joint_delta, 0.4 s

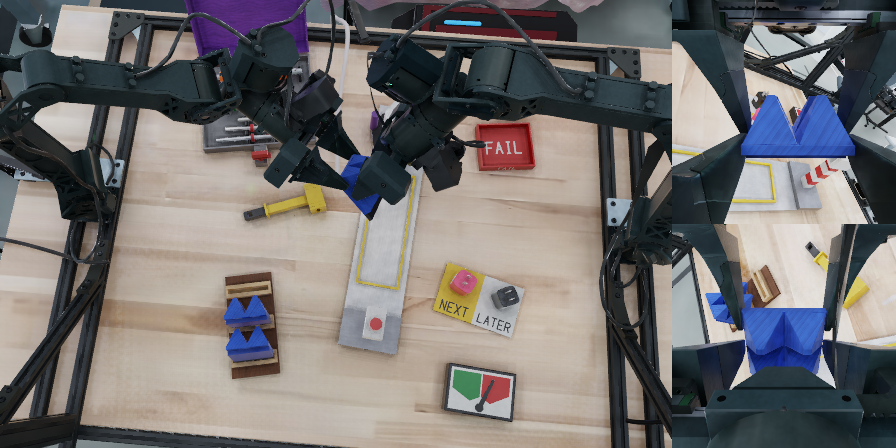R joints -12 106 96 -51 -28 -159, 16 4 208, -36 53 -77, 79 -26 -55, 66. L joints 21 89 51 12 48 -16, 26 30 210, -48 -83 -28, -79 26 56, 64. Camera -258 27 964, 26 2 -97, 8 -100 0

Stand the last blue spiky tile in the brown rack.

R467470540415484467514 L500500500500500500490
